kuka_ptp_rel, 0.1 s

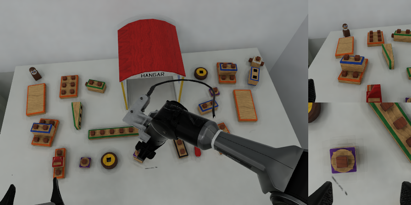R joints 45 107 -82 1 54 -6, 287 18 109, 16 19 -97, 79 -61 1, 62. L joints 3 -1 2 0 15 5, 178 306 174, 97 10 -24, 8 -99 -9, 94. Camera 31 36 772, 50 -6 -86, -11 -99 0

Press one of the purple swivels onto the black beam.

R: PTP_REL {A1 0.51, A2 1.09, A3 -0.89, A4 -0.03, A5 0.49, A6 0.10}
R: GRIP(61.4)
